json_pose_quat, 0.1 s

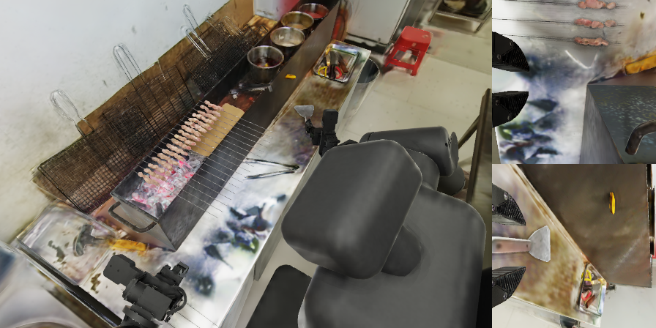R 263 -688 118, 46 -80 -39, -86 -50 0, 50. L 356 113 202, 19 -35 -91, 0 -93 36, 24. Camera 102 188 1025, 28 -49 -82, -87 -50 0
{"right": {"position": [0.263, -0.688, 0.118], "rotation": [0.277, 0.724, -0.414, 0.478], "gripper": 0.050}, "left": {"position": [0.356, 0.113, 0.202], "rotation": [0.183, 0.978, 0.019, 0.095], "gripper": 0.024}}

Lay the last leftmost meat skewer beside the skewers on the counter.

{"right": {"rotation": [0.277, 0.724, -0.413, 0.478]}, "left": {"position": [0.381, 0.084, 0.259], "rotation": [0.264, 0.959, 0.025, 0.099], "gripper": 0.025}}
